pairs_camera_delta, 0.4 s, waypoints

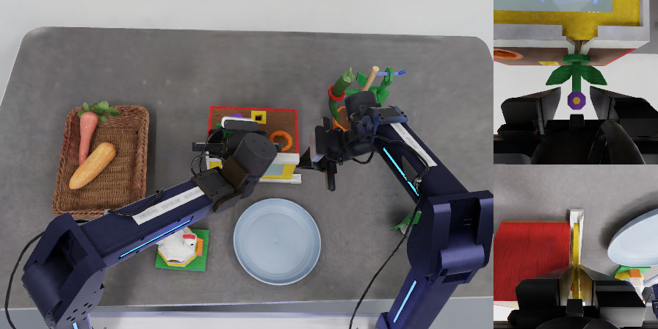R 123 -1 860, -67 30 68, -2 91 -42, 7. L -20 -80 798, -3 -63 77, -100 0 -4, 40. Camera 865, 4 -43 -90

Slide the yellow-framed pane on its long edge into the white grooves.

R: position x=+6 y=-2 z=-3 rotation rx=+0.0 ry=-0.6 rz=-0.6 grip=-7 | L: position x=+0 y=+4 z=-6 rotation rx=+0.0 ry=+0.5 rz=+0.0 grip=+1
